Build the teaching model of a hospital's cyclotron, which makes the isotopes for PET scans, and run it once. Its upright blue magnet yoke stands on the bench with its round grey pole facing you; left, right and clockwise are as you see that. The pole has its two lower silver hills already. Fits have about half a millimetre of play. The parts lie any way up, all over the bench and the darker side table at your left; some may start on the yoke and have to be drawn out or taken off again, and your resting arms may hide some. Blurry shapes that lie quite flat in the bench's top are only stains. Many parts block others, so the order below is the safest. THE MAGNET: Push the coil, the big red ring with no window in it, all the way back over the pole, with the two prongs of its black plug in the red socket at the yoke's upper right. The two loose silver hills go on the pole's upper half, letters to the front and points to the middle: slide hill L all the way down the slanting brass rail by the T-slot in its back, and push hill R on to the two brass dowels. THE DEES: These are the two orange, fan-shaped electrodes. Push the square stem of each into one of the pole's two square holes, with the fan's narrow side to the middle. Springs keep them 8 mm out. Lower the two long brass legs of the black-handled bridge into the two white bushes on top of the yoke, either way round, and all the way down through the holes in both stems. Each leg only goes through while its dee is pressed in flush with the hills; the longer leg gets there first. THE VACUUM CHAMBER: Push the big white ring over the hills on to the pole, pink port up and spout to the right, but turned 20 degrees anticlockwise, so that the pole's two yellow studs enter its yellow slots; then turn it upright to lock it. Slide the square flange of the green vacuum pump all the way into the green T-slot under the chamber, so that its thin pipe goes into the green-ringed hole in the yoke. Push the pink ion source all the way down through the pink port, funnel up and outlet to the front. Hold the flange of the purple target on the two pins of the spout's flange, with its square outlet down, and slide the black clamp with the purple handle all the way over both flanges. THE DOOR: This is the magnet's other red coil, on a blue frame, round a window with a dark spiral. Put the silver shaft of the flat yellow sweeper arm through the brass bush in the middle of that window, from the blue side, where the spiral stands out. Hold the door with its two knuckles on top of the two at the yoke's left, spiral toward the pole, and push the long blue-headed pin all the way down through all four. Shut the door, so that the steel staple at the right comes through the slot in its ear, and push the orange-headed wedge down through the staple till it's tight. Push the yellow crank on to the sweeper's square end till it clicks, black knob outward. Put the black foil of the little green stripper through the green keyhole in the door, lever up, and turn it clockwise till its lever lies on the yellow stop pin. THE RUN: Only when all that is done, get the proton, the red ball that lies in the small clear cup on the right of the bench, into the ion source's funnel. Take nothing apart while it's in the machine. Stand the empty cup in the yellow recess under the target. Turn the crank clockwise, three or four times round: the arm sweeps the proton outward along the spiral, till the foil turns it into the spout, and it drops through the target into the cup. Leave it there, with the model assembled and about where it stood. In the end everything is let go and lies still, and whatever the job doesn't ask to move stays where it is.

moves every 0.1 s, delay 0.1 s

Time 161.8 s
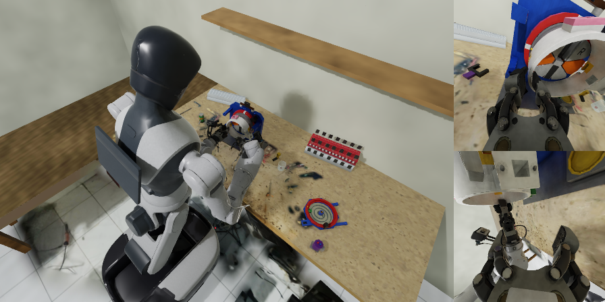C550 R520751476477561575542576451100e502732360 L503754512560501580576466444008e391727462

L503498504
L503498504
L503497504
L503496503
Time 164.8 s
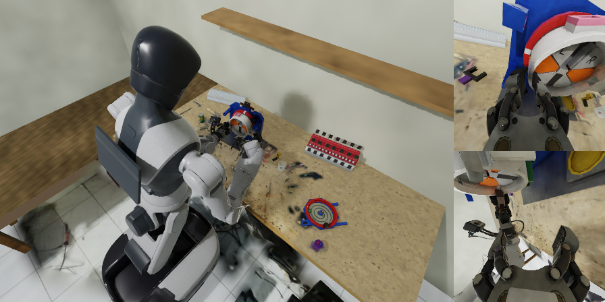C550 R520751476477561575542576451100e502732360 L507754517559505581577466446008e395726465

Le500502494
hold
hold
hold
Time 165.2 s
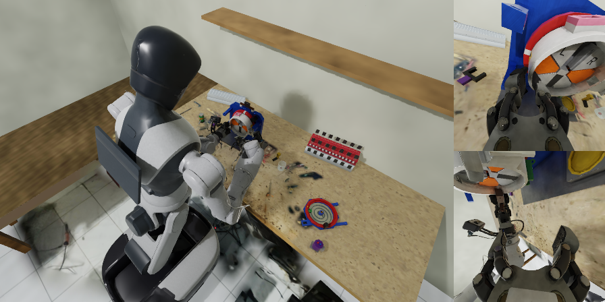C550 R520751476477561575542576451100e502732360 L508754518559506581577466446008e395727464

L500501501
L502501502
L502501503
L503500504
L502500503
hold
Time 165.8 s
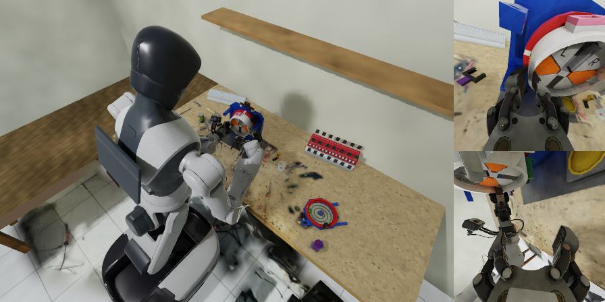C550 R520751476477561575542576451100e502732360 L508754518559506581577466446008e396726464

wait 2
L500499501501500503493
L499497501503500505493
L499496501504500506493
L499496501504500506493
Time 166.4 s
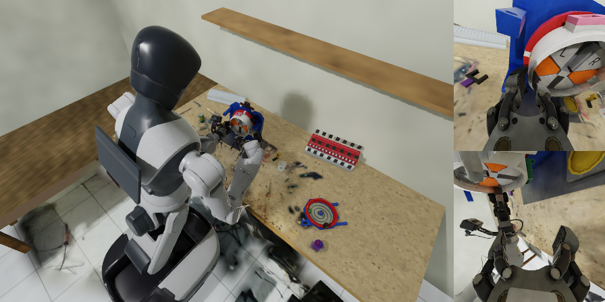C550 R520751476477561575542576451100e502732360 L508753519558506581579471446008e396726465

L499496501504500506493
L499495501505500506493e499500500
L500495501505500506493e499501498
L499496501504500506493
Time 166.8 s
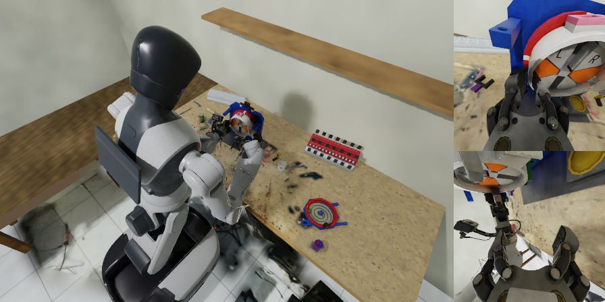C550 R520751476477561575542576451100e502732360 L508751519558506581581482444008e395725467

L500496501504500506493
L500496501504500506493
L500496500504500506493e499500500
L500495500505501506493e498501497
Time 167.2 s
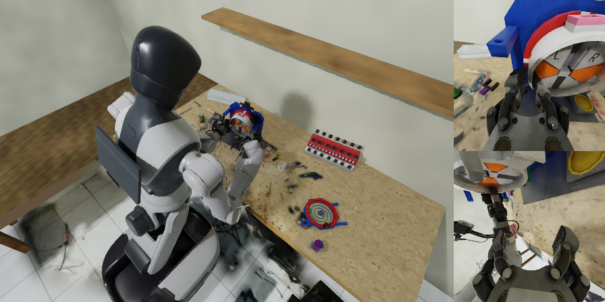C550 R520751476477561575542576451100e502732360 L507749519557506582582493443008e395725469

L499496501504500506493
L500496501504500506493
L500498500502500503493
Le499502494
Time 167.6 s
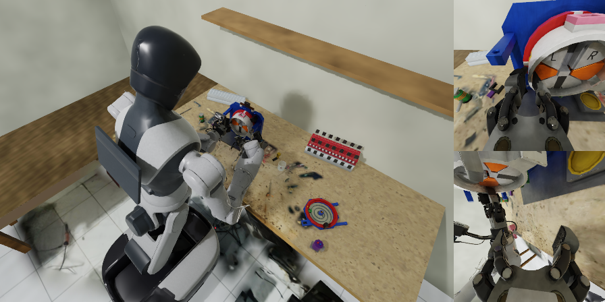C550 R520751476477561575542576451100e502732360 L507747519557506582582502443008e395724470

Le499503493
hold
hold
hold
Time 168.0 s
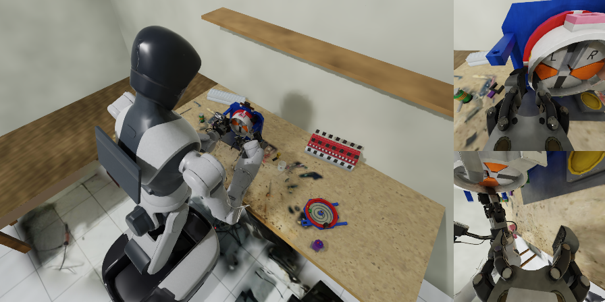C550 R520751476477561575542576451100e502732360 L507747519557506582582503443008e395725469

L500500501500500501514
L500500501500500501511
L500499501500500500508
hold
hold
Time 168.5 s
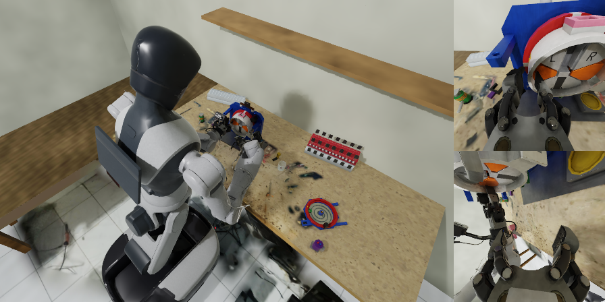C550 R520751476477561575542576451100e502732360 L508747519557506582582503443018e394725468

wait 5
L491500487
L483499475
L479501469497500502500e476509470
L476501471495499503500
L472501477490498504510
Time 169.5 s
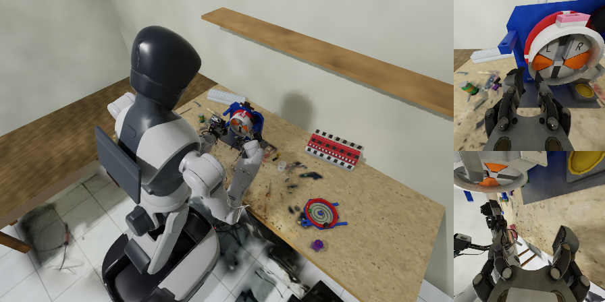C550 R520751476477561575542576451100e502732360 L501746510557508582582504443018e387727462

L468501483486497506510e471501475
L464498491485496506513e471498482
L463499494485497507508
L464498499486497507511
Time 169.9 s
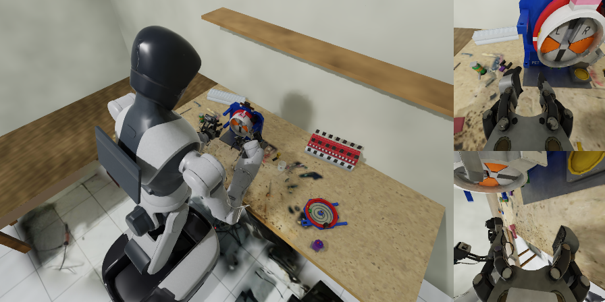C550 R520751476477561575542576451100e502732360 L488747504552530580584500446032e376727454

L464497502487497506508e476494491
L464498505487497506512e478495486
L462501506486497507508
L463500508486497507508
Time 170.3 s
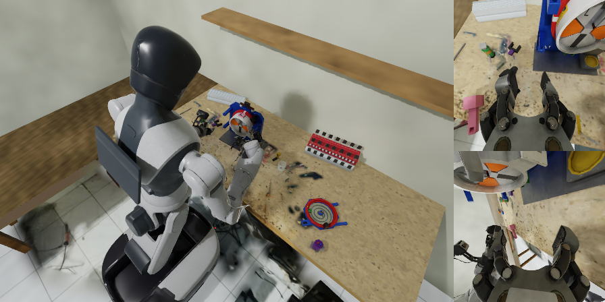C550 R520751476477561575542576451100e502732360 L473747504544552573586498449046e367724452

L465500509487497507500e488496489
L466501511487497507509e492499482
L463504511486496506507
L465503513486496506508
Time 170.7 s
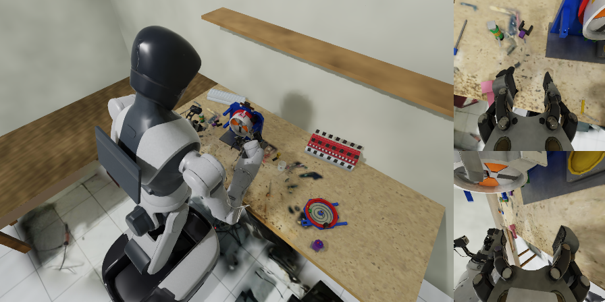C550 R520751476477561575542576451100e502732360 L459748507536571561588497452055e362723450

L465503514487496507505e498499502
L467503516487497507507e501500503
L466506515486496507505
L466507517487496507500
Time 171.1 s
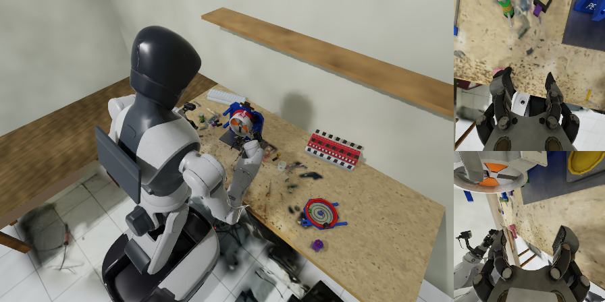C550 R520751476477561575542576451100e502732360 L445750511525586545590497456064e359720454

L467508517487497507500
L466510519487498509500e472456557
L468513519487497510500e482460546
L480507514494498506500
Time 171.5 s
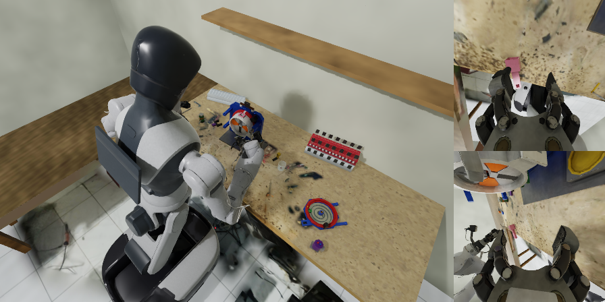C550 R520751476477561575542576451100e502732360 L432755516514596525592497461066e350708471

L486509510493498504500
L485515506490498505500e501487517
L485514510491497506500e501485519
L491507507495499504500
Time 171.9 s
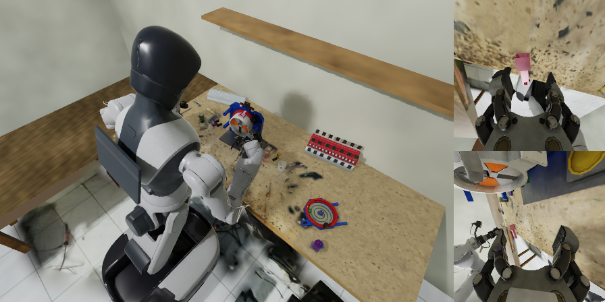C550 R520751476477561575542576451100e502732360 L425760520506599513593499464066e349702479

L496507505497499502500
L497510502496499502500e501491510
L497511501495499502500e501488513
L496508504497500502500
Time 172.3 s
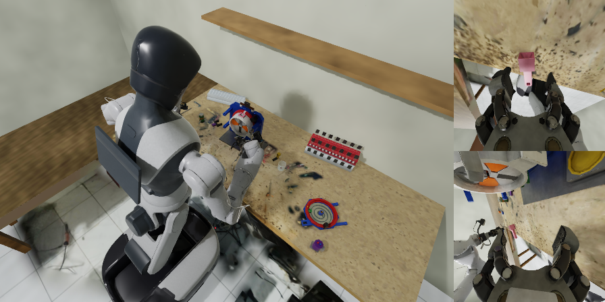C550 R520751476477561575542576451100e502732360 L423764521502600506594500465066e350699483

L498507503498500501500
L499507502498499501500
L499507501497499502500e502489511
L499507501497500502500e502486514
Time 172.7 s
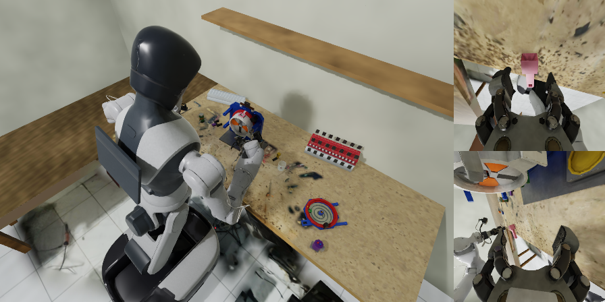C550 R520751476477561575542576451100e502732360 L422767522500600502594501466066e351697485

L497503504
hold
hold
hold
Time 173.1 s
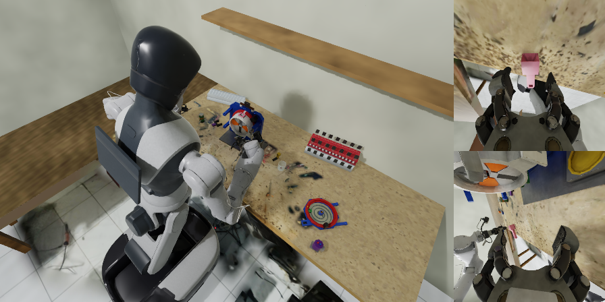C550 R520751476477561575542576451100e502732360 L421768522498600500594502465066e351695488

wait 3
L500508500499499500500
L500517499
L501520498
L500517498e502500502
L500513498499499500500e501497504
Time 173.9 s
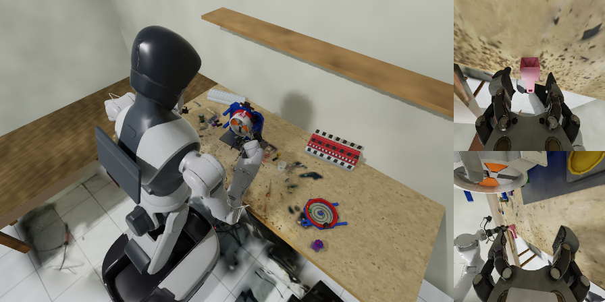C550 R520751476477561575542576451100e502732360 L422774522499600500594501466066e353697488

L498506500
L499506501
L500507500
L500508499
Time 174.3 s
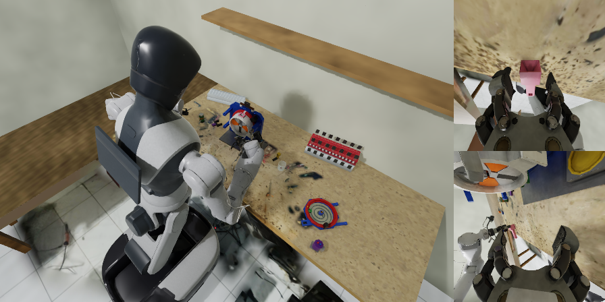C550 R520751476477561575542576451100e502732360 L421777522499600499594501467066e353696489

L501507500e501498503
L500508499e501498503
L499506500
L499503500500500500460
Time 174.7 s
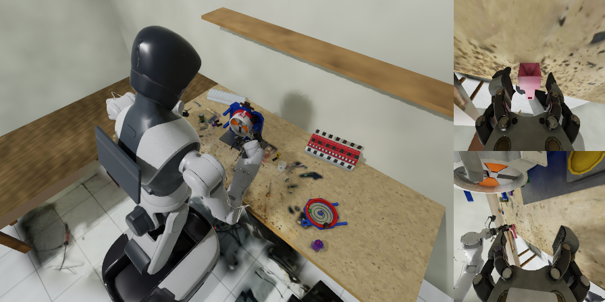C550 R520751476477561575542576451100e502732360 L422780522499600499594501467066e354696489

L501501499500500500460
L501500499500500500460
L500500499500500500460
L500501499500500500460
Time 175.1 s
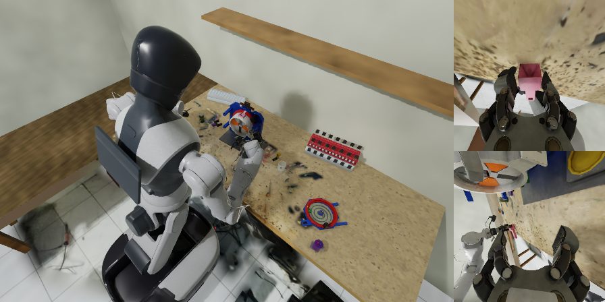C550 R520751476477561575542576451100e502732360 L422780522499600499594501467048e354697489

L500501499500500500460
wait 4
R504496502506501496500 L500486499
R508492503511501492500 L500472500
R509490503513501492500 L501465503502500496490
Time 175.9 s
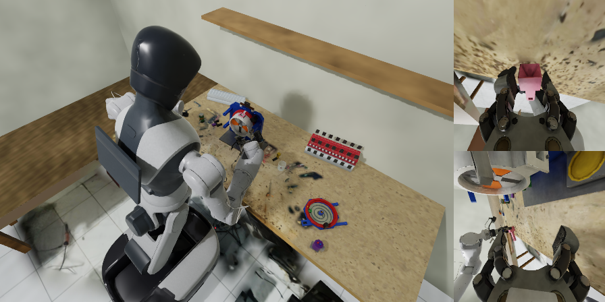C550 R521749477480558579546577455100e501732358 L421777521498600499594501467048e352695489

R511488503513501492500 L503466504504500493490
R510489503513501491500 L505471500506499490490
R509490503513501491500 L509474499509498486490
R504496501507500496500 L514477495510498485490
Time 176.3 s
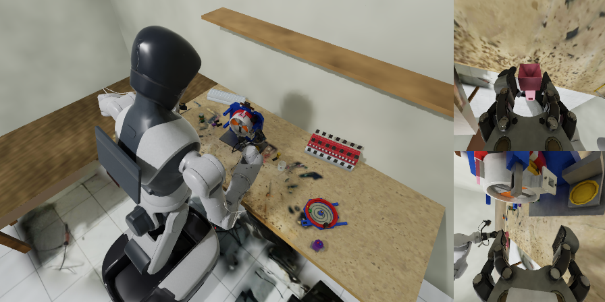C550 R525744478488543589556578470100e497733355 L424765522512599506594491468048e346689487

L518478493510498486490
L523480490510498486490
L526481490510498487490
L527482489510498489490
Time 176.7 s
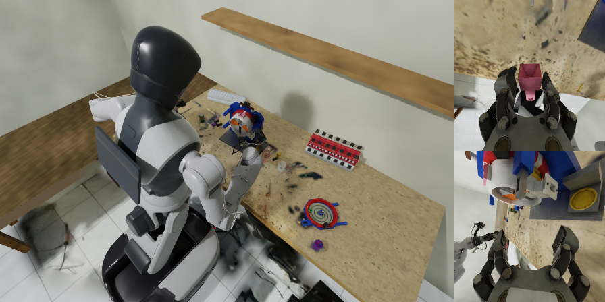C550 R526744478489540591558577473100e496733353 L432756520531592523592477468048e339691478

L529482489510498490490
L530483488509498491490
L531483489509498492490
L532482489510498493490e516526491
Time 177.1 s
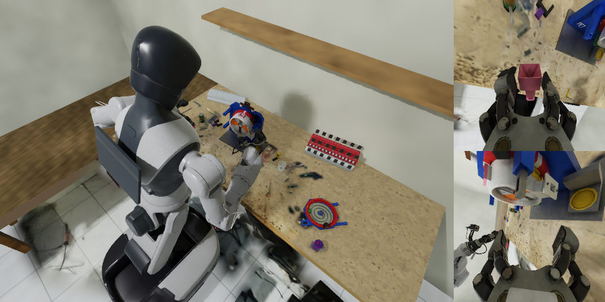C550 R526744478489540591557577473100e496733353 L443749516541583537590470468048e341699471

L533482489509499493490e522534483
L534482488508499493490
L532481490508498494490
L532480490508499494490
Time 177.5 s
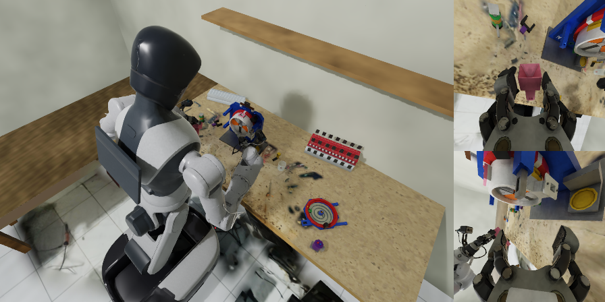C550 R526744478489540591557577473100e496733353 L455743512546573550588468466048e350711464

L532480491508499494490
L532480492508499495490e534524479
L531480492508499496490e535521481
L531480493508499496490
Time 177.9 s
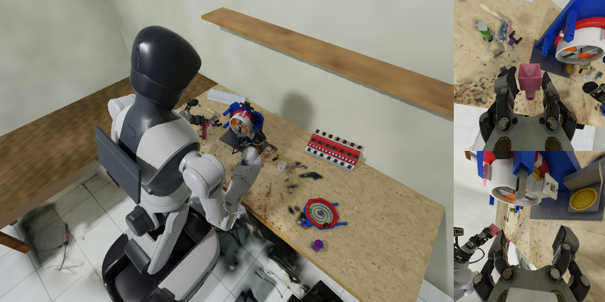C550 R526744478489540591557577473100e496733353 L467735509549563560587466464048e363722455

L531479493508499496490
L530478495509500497490e534512489
L530478495508500497490
L529478496508499498490
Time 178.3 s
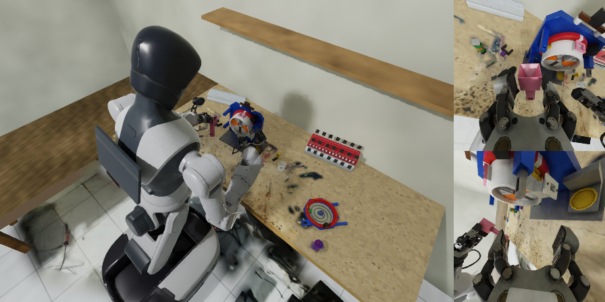C550 R526744478489540591557577473100e496733353 L479727507551552569586467461048e376727451

L529477497508500498490e535507486
L530476498508501498490e535506478
L527478499507499498490
L527477499508500498490
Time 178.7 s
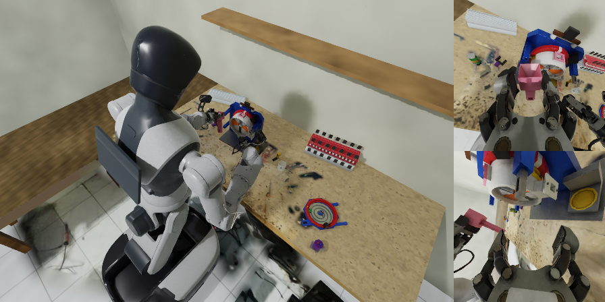C550 R526744478489540591557577473100e496733353 L490718506551542575586470458048e390730446

L528476500509500498490e531499485
L528475502510500499490e533498479
L526478501508500499490
L526477503508501500490
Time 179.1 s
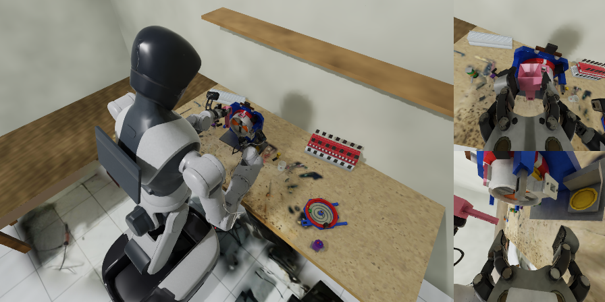C550 R526744478489540591557577473100e496733353 L501709506552531580585475455047e402729441

L527474503509501500490e527495497
L527474505511501500490e526494497
L524479505509501500490
L515486504506501500490
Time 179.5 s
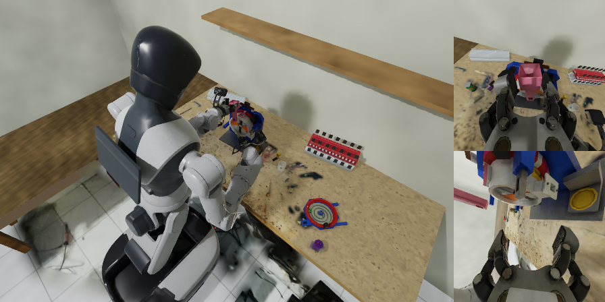C550 R526744478489540591557577473100e496733353 L512700507553521582585481450047e412727441

L513487504507502500490
L514488504508502501490
L513490504507502501490
L511491504506501500490
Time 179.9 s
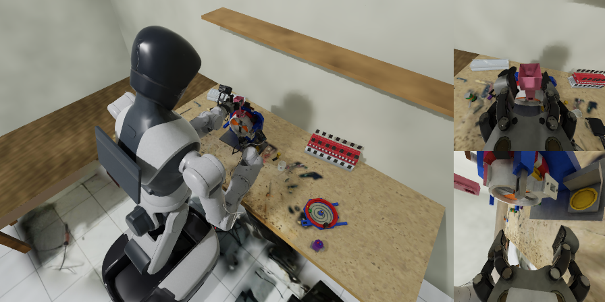C550 R526744478489540591557577473100e496733353 L517695508554513583584486447047e415726444

L509493503504501500490
L507497502505502501490
L507499503507502502490
L506503503507502502490
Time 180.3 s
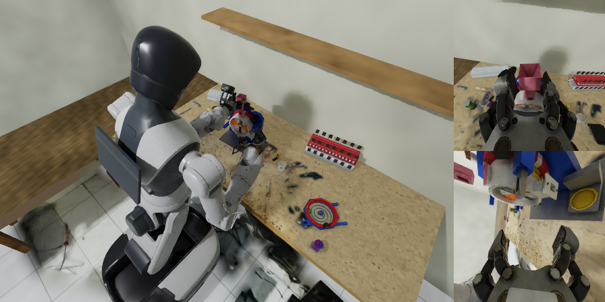C550 R526744478489540591557577473100e496733353 L520693509556507583583491445047e416726447

L507502502507503502490
L507503503508503502490
L504501503505502501490
hold
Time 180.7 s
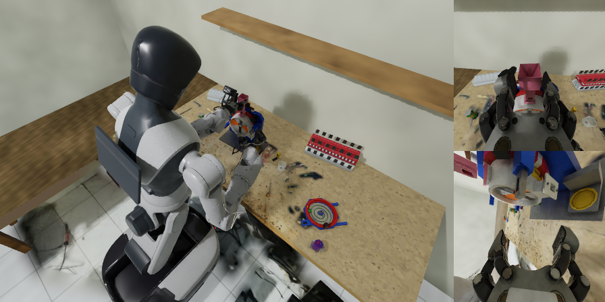C550 R526744478489540591557577473100e496733353 L523695510559501581581498441047e415726450

L500498501
L500498501
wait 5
L500503500
L499506501500500502490
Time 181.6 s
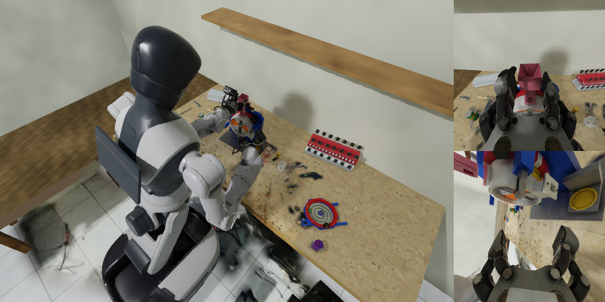C550 R526744478489540591557577473100e496733353 L523694510559500581581499441047e414726451

L499506501
L499504501
L500502500
hold
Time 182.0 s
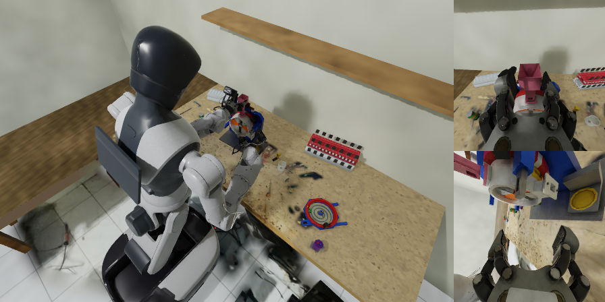C550 R526744478489540591557577473100e496733353 L523696511559501581581500441047e414726451

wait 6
L500501500
L500502500
L500503500
L500504500
L500505500
